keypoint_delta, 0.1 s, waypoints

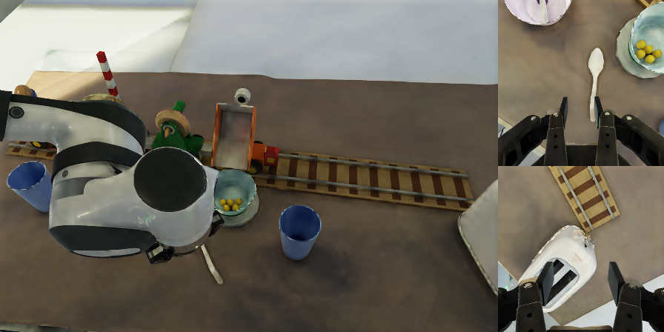R 462 365 433, 0 100 0, 63 0 77, 56. L -129 599 300, -12 96 27, 86 -3 52, 37. Camera 705, -2 77 63, 100 3 0

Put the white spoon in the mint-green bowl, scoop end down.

R500500501498500495503501503 L557545457476484531480480541
